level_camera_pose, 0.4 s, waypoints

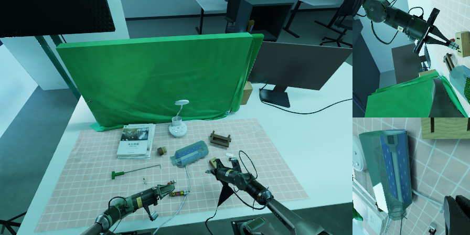R 187 796 317, -35 80 50, 28 59 -75, 5. L -33 703 206, 92 9 37, -15 98 14, 28. Camera 916, -1 75 66, 100 2 0
R547699329465580550528559425005 L492676302592509537485598514028

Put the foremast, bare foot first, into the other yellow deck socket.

R527689315436572528499535406000
